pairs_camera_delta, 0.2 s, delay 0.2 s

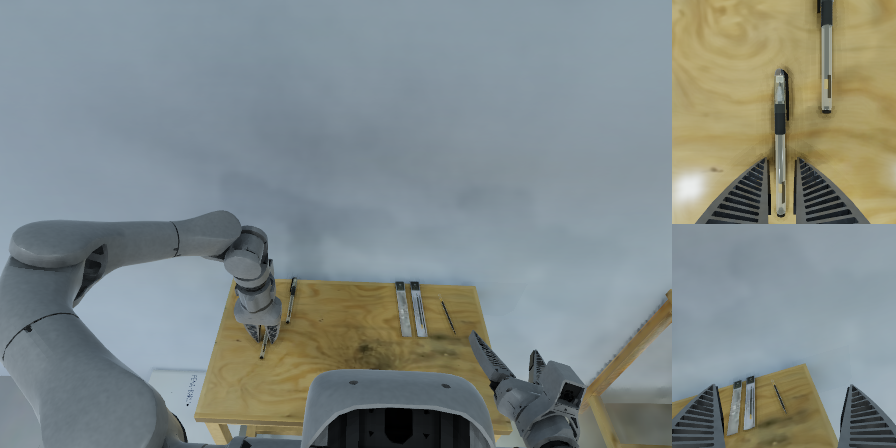R 329 240 826, 5 -38 92, 95 31 7, 119. L -174 280 1042, -2 68 73, 100 7 -4, 24. Camera 946, 2 -72 -69

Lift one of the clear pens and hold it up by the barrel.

R: position x=+0 y=+0 z=+0 rotation rx=+0.0 ry=+0.0 rz=-0.1 grip=-1 | L: position x=-2 y=+0 z=+0 rotation rx=+0.0 ry=+0.0 rz=+0.1 grip=-24
